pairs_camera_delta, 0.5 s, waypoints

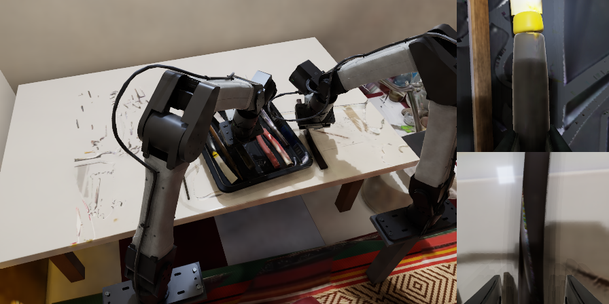R 236 -76 1024, -2 35 94, 100 -8 5, 41. L 24 -29 961, -12 37 92, 91 -33 25, 17. Camera 743, -1 -67 -75

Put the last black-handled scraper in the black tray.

R: position x=-2 y=+11 z=+6 rotation rx=-1.8 ry=+0.0 rz=-0.6 grip=-1 | L: position x=-4 y=+14 z=+5 rotation rx=-1.7 ry=-0.5 rz=+1.1 grip=-16
